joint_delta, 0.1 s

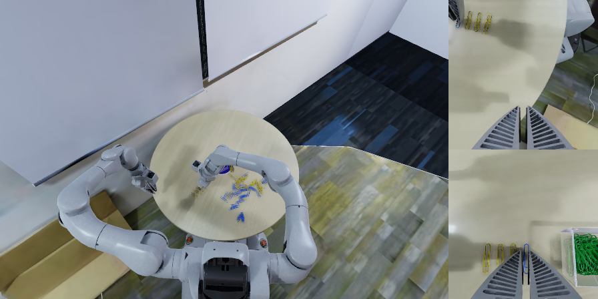R joints 18 -5 -101 -74 113 -60 -22, 492 148 21, 15 24 -96, 85 -53 -1, 9. L joints -68 73 163 -95 -17 -13 -65, 419 396 75, -5 -17 -98, -94 34 -1, 9. Camera -142 0 1317, 56 2 -83, 4 -100 0

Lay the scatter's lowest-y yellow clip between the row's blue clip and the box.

R537492499487471453557501 L500500500500500500500501
